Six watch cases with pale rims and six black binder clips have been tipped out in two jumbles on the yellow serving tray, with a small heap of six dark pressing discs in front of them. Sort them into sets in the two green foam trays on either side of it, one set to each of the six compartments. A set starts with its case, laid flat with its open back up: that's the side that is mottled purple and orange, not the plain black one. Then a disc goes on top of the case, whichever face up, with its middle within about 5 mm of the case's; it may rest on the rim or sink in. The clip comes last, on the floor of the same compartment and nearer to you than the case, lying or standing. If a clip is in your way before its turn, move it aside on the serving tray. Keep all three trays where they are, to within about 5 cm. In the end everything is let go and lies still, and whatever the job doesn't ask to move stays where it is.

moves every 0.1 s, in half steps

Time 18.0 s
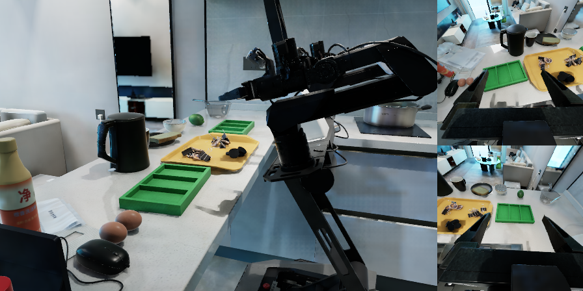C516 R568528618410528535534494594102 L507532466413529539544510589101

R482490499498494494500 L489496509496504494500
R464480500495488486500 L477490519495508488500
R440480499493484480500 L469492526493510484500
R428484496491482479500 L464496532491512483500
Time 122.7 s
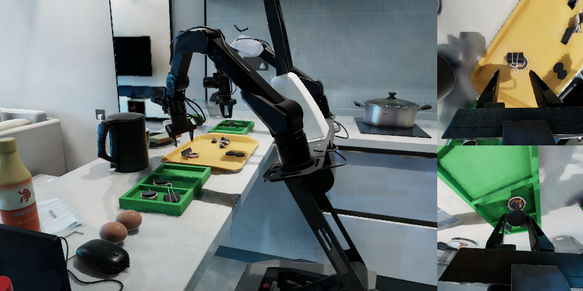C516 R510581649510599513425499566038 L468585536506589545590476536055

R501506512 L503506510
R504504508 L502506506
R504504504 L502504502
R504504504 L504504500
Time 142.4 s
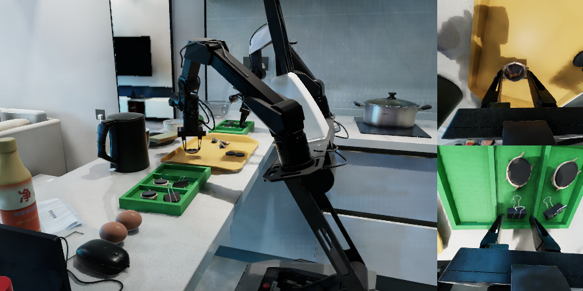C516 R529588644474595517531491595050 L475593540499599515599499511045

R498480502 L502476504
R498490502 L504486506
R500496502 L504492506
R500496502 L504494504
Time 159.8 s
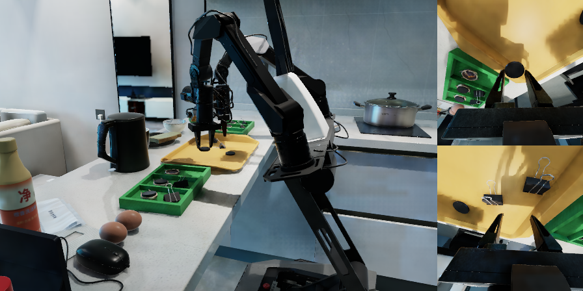C516 R507588583508600496500504600053 L488583512499600500591501542037

R510506432500518494500 L453496445500502498490
R508504430500522494500 L451498443500504498490
R508504432502518496500 L451498447498504500490
R508506430502518494500 L451496449498504500490
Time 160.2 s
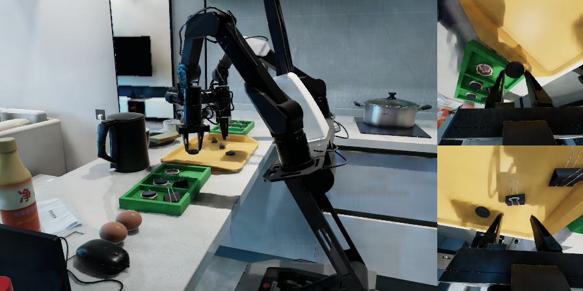C516 R508588570510599495517504598053 L479582502500600500593500537037

R510506428502522494500 L449496449500504500490
R508506432502520494500 L451498451
R507504442502514494500 L458498458500500502490
R504506454502512496500 L466500466500504500490
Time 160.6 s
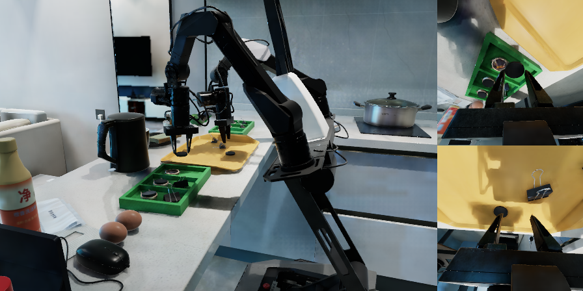C516 R509588558513599494531502595053 L470582494499600500594501534037

R506506462500510498500 L472500470
R506506468500508498500 L477502475
R505504476502506496500 L483504479
R505504480502506496500 L487504483500502498490
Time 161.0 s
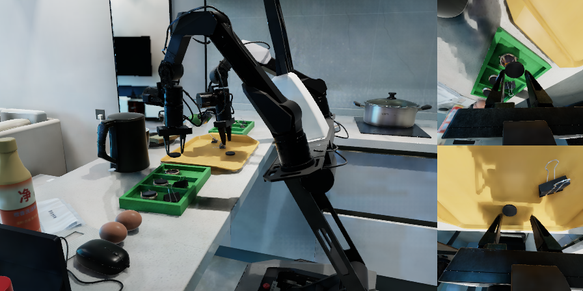C516 R509588553513599494537501593053 L466581490499600500594501533037

R505506482 L489504485
R505506484502504498500 L489504485
R505504484502506498500 L489504485
R505504484 L489504485500502500490
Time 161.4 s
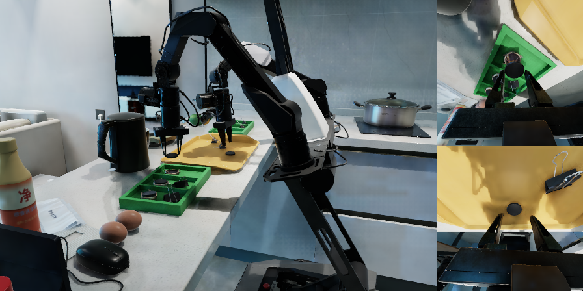C516 R509588550514599493541500591053 L464581488499600500595501532037

R505504488500502498500 L493504490
R504506494 L496504494
R504506498 L498504496
R504504498 L498504496
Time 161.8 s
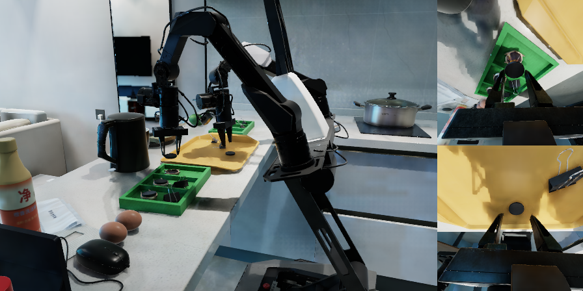C516 R509588548514599493542500591053 L464581488499600500595501532037

R504504500 L498504496
R504504500
R504504500
hold
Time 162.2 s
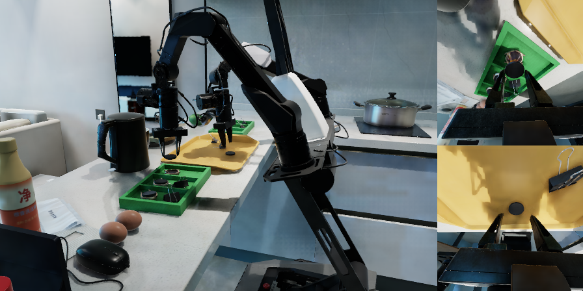C516 R510588548514599493542500591053 L464581487499600500595501532037

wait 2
R506512496 L502514500
R512524495 L504530500
R514538497 L508542500
R512546503 L510544499
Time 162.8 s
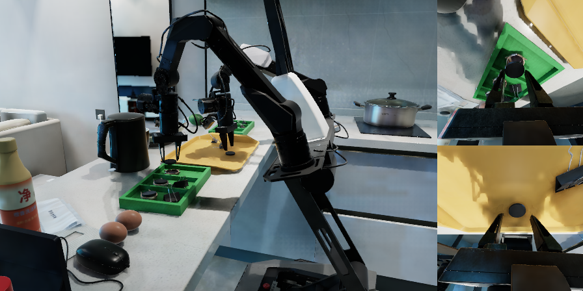C516 R511593547514599493542500591053 L463587487499600500595501532037

R508542502 L506536498
R506532502 L504528498
R500518502 L504518498
R498512504 L504512498
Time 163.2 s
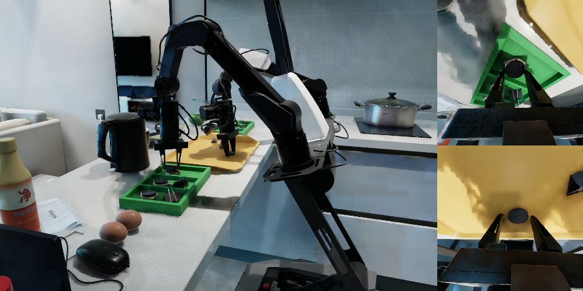C516 R513598547514599493542500591053 L463591487499600500595501532037

R498506506500500500476 L504506498500500498514
R498504506500500500476 L504502498500500498510
R498504506500500500486 L502500498498500498506
R498504506502500500492
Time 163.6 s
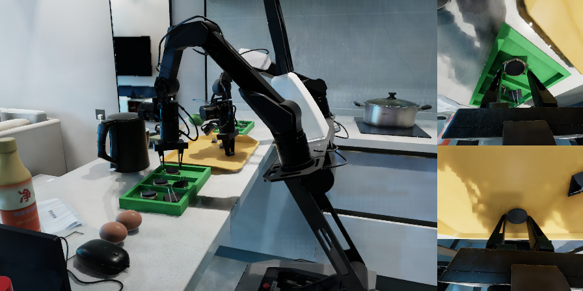C516 R513598547514599493541500591037 L464592487500600500595500532047

R498504506502502500492
R500506506500502500493
R500498506 L502492500
R500488506 L502484500
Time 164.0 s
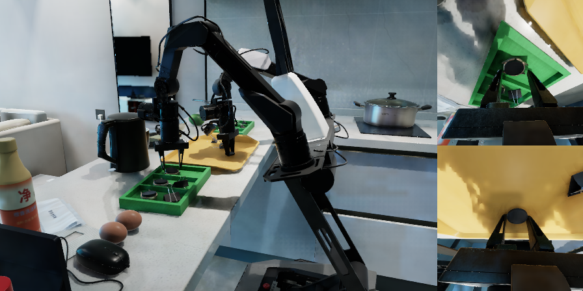C516 R513598547514599492542501591037 L464592487501600499595499532047

R500474504 L500472500
R500464502 L496462502
R494458498 L494462504
R494460498 L496468504
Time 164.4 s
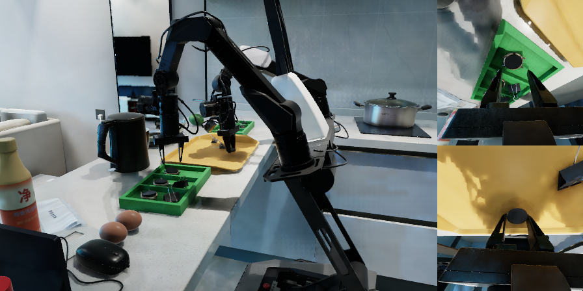C516 R513594548516598493542499591037 L464586487501600499595499532047

R494472496 L496480502
R496482496 L498490502
R498490496 L498496502
R500492496
R498490496
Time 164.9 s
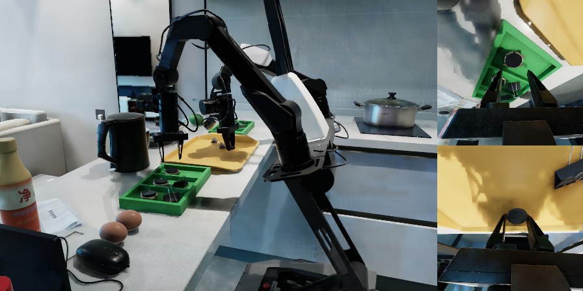C516 R513592548516599493542500591037 L464585487501600500595499532047

R496490496
R498492496
R500496498
hold
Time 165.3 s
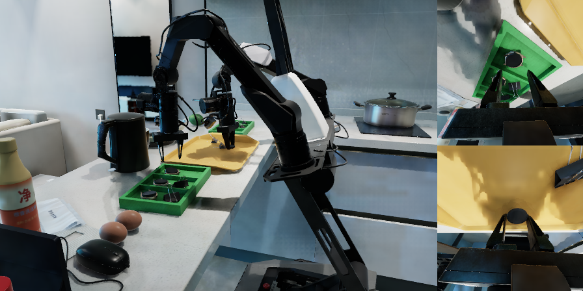C516 R513592548515599493542500591037 L464584487501600500595500532047

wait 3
R499498514500494500490 L507500514502494502500
R497494526500488500490 L514500529502488504500
R493488548502484502490 L527502548502484508500
R490486566502480502490 L537502560502480508500
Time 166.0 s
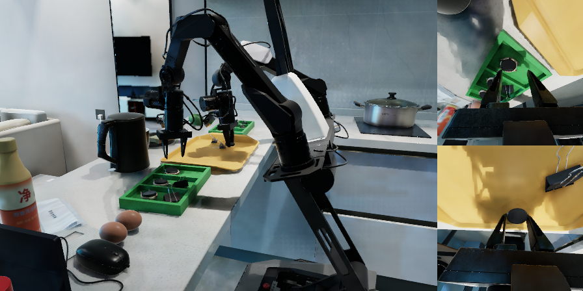C516 R513590553515599495532500595037 L467584493496600500590504543047

R491490554500486500490 L531502550502488504500
R489490553500488502490 L529504550504488504500
R491490560500482502490 L533506556504480508500
R490488572502480500490 L542508568504482508500
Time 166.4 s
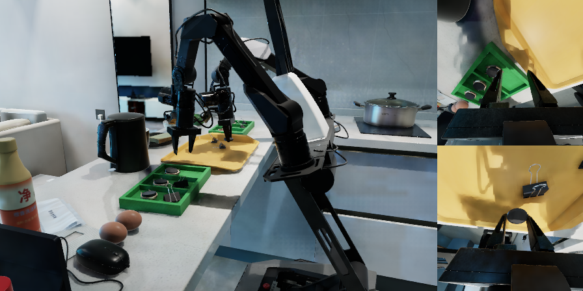C516 R511587563515599497518501598037 L472584504490600501583507556047

R489492548502490502490 L530506544502492504500
R493494548500490500490 L528508542502490502506
R495494556500480500490 L531510550502478504506
R490490570500480500490 L540512568504480506500
